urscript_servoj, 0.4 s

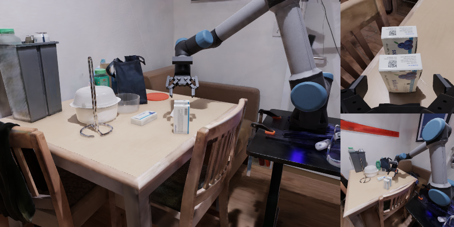R joints -187 -68 102 -96 -53 229, 513 222 132, -30 64 -70, 91 41 -1, 85. Camera 45 1229 446, 44 -83 -34, -89 -46 0
servoj([-3.2647, -1.1786, 1.7769, -1.6779, -0.9224, 3.9979])
rq_move(1)

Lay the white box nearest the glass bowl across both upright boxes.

servoj([-3.2601, -1.1790, 1.7735, -1.6876, -0.9319, 4.0118])
rq_move(0)
